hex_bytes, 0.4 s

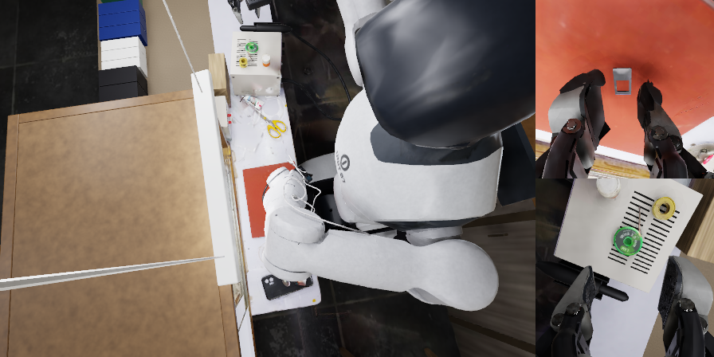R -62 796 737, 15 92 -36, -92 0 -38, 57. L 49 1067 179, -1 100 0, 63 1 -78, 25. Camera 1094, 0 97 24, 100 0 0

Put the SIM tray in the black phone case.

8008008008008008008807F2805882800800800CC0
